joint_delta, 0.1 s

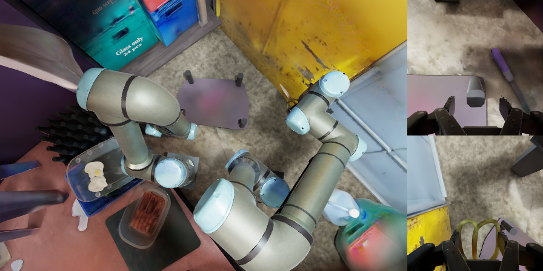R joints 58 -107 131 -115 -90 -69, 354 -266 460, 0 0 -100, -62 78 0, 60. L joints 86 -62 153 -182 -91 -7, 297 315 198, 0 -1 -100, -6 100 -1, 72. Camera 86 10 1391, 10 10 -99, 17 -98 -9

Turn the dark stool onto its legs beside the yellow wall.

R495497500503500496490 L500500500500500500501
